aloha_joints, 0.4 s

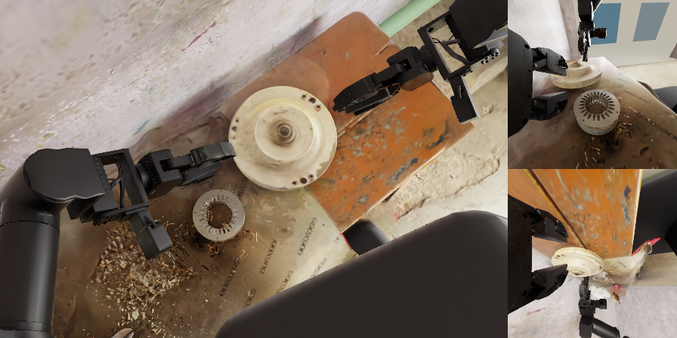R joints -29 -72 67 -78 71 -41 -35, 306 -300 52, 22 79 -58, 15 56 82, 53. L joints -50 17 -62 -51 -88 -67 13, 370 -65 51, -21 -80 -57, 14 55 -82, 42. Camera 167 23 883, 18 -14 -97, -62 -78 0
[-0.865, 0.293, -1.081, -0.897, -1.540, -1.168, 0.234, 0.51, -0.502, -1.264, 1.174, -1.369, 1.243, -0.720, -0.605, 0.65]

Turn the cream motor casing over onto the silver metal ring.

[-0.866, 0.277, -1.088, -0.878, -1.553, -1.155, 0.245, 0.50, -0.503, -1.247, 1.178, -1.352, 1.249, -0.717, -0.603, 0.49]
